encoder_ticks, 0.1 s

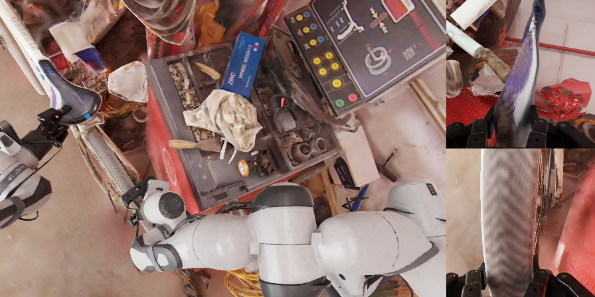R joints 67 72 -8 -94 63 179 -12, 398 91 -227, 21 16 -96, 26 -96 -10, 52. L joints 18 68 -24 -88 -103 130 60, 741 185 -27, 57 -80 -19, 27 -4 96, 45. Camera 209 153 929, 23 -35 -91, -45 -86 22
2812,2872,1952,978,2765,4086,1907,52,2248,2824,1779,1049,871,3532,2730,45

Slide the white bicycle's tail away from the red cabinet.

2816,2870,1945,973,2763,4079,1910,79,2243,2822,1780,1052,875,3537,2722,4
